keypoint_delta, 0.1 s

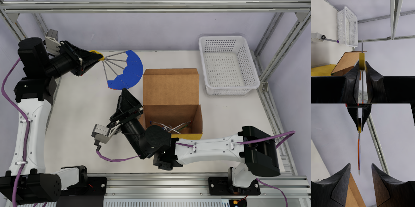R -107 567 369, -58 -24 78, 35 -94 -3, 39. L -195 537 503, 60 21 77, 35 -94 -1, 8. Camera 954, -1 86 51, 100 1 0

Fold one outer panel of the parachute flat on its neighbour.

R488496514499505500501496500 L500500500497508500503493500
